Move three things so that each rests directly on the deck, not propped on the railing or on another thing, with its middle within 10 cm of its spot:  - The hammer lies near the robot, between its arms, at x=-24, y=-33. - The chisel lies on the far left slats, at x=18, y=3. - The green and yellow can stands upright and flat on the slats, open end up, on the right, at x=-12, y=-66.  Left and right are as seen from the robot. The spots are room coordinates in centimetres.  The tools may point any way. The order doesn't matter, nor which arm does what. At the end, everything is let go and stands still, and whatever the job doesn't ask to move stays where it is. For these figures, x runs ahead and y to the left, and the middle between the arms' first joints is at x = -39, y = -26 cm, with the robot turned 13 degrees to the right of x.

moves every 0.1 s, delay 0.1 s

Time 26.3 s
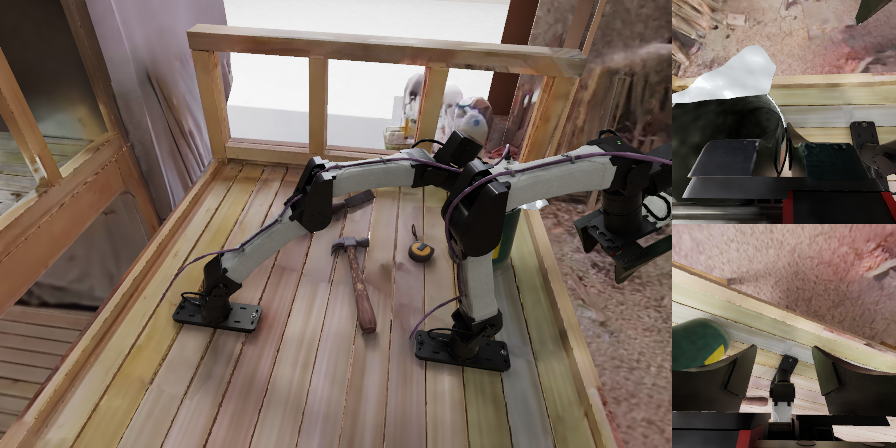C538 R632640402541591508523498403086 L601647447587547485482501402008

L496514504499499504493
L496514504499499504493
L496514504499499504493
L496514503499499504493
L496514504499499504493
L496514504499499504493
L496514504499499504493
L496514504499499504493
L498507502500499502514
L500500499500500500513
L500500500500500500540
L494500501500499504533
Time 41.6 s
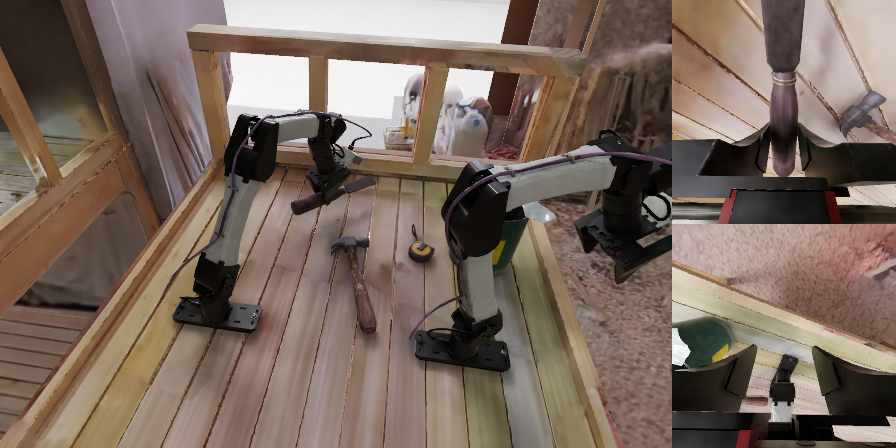C538 R632640402541591508523498403086 L495678513522597512561496421040

hold
L491498504
L481495507500499500490
L469492510500497499490
L459490512500497500490
L453492512500496500490
L453497508498497500490
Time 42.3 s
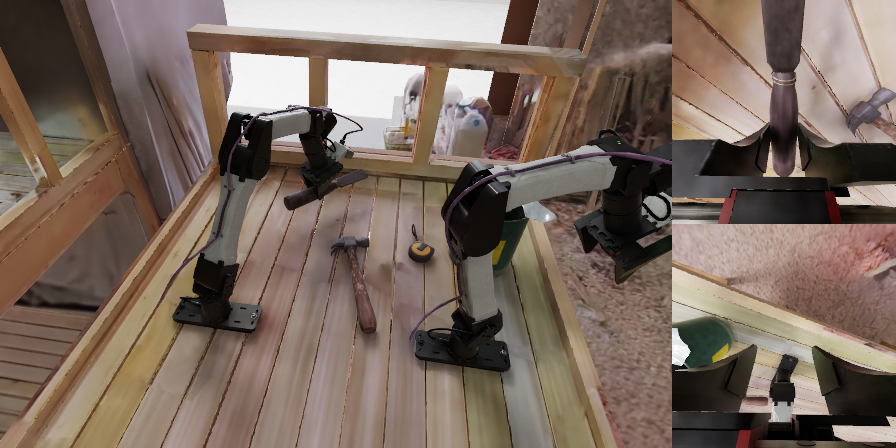C538 R632640402541591508523498403086 L487674517522596516564498423040

L455503504497499500490
L456508502495499500490
L457510501495500500490
L458509502495500499490
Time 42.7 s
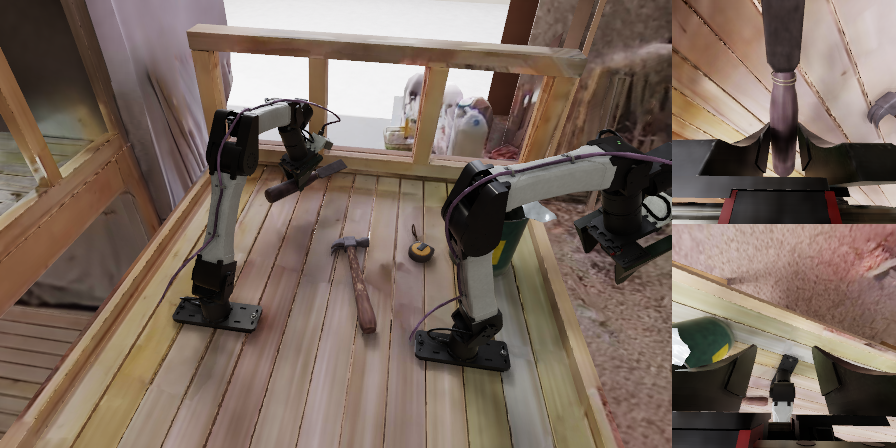C538 R632640402541591508523498403086 L472671522520596519568500427040

L459509502495500499490
L459508502495500498490
L460507503496499498490
L461506504496499498490
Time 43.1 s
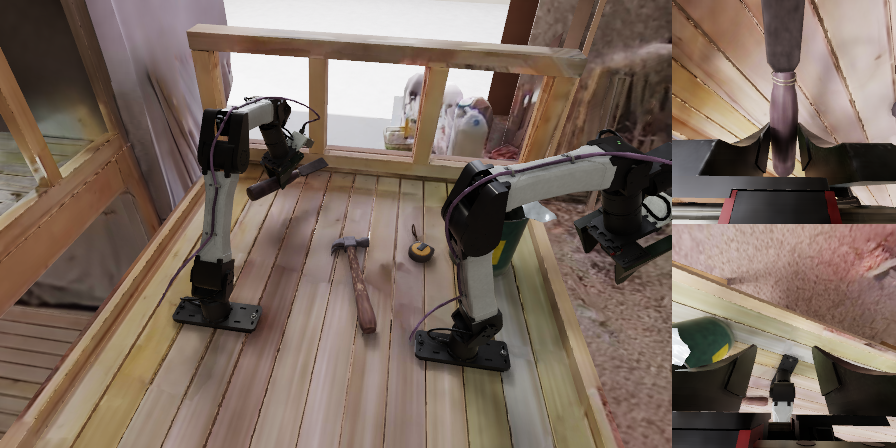C538 R632640402541591508523498403086 L458672525519596519571500430040

L462505506497500497490
L463505508497500497490
L462508509497500497490
L462512509496500497490
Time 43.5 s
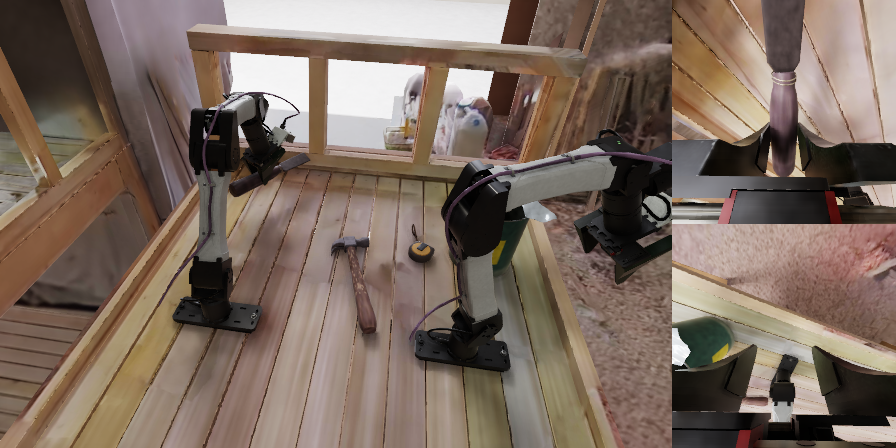C538 R632640402541591508523498403086 L444669528518596521574501433040

L462518508494500497490
L462524508493500497490
L463528507492499497490
L463529507492499496490
